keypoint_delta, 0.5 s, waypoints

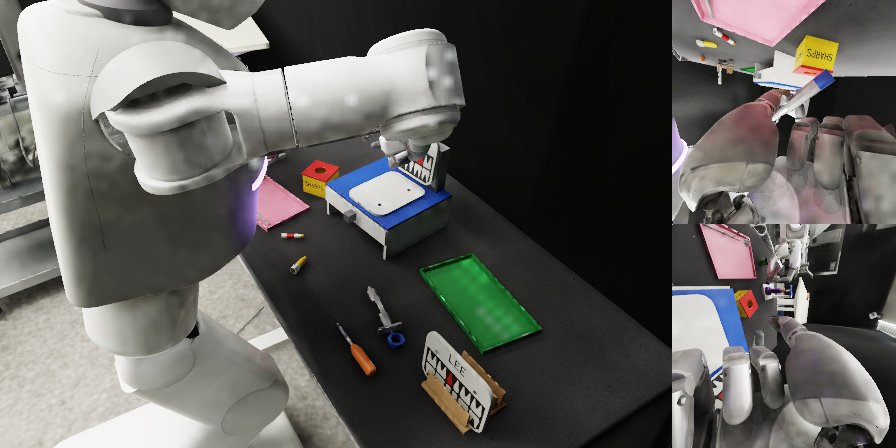R 73 593 1001, -79 49 37, -60 -74 -29, 19, tips -48 -80 195, -45 -105 194, -30 -74 98, -9 -79 96, 11 -86 85. L -153 699 1144, 74 63 -23, 61 -50 61, 15, tips -47 82 193, -47 107 195, -25 80 101, -5 81 94, 14 86 83. Camera 819, 0 63 77, 100 0 0

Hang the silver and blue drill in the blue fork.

R520418551613579476588618454t500500500i500500500 L350542553477480652535453658t500500500
